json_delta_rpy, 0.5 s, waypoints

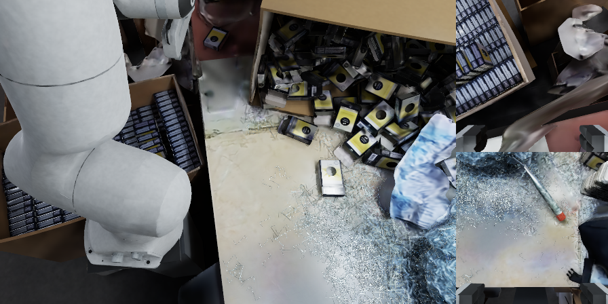R 322 -186 292, -4 -1 -100, 1 -100 1, 78. L 113 649 83, -3 -7 -100, 27 96 -7, 78. Camera 153 12 749, 6 41 -91, 99 -14 0

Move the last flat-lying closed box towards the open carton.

{"left": {"position": {"x": 69.7, "y": 100.5, "z": -0.4}, "rotation": {"roll": 3.9, "pitch": -1.7, "yaw": -18.2}}}
